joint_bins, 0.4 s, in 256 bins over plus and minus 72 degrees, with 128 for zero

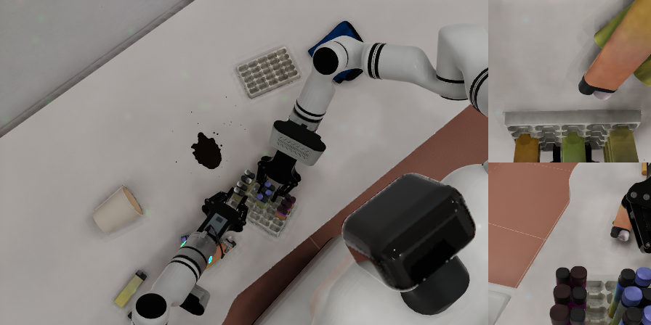R joints 38 106 -125 -46 95 64 -102, 261 -35 20, -16 63 -76, 97 25 0, 26. L joints -16 -99 134 66 -116 -34 -79, 292 28 58, 21 -78 -59, 97 25 2, 23. Camera 117 178 1203, 18 -18 -97, -70 -71 0

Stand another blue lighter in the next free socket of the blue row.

128 128 128 128 128 128 128 109 129 133 128 133 128 127 126 150
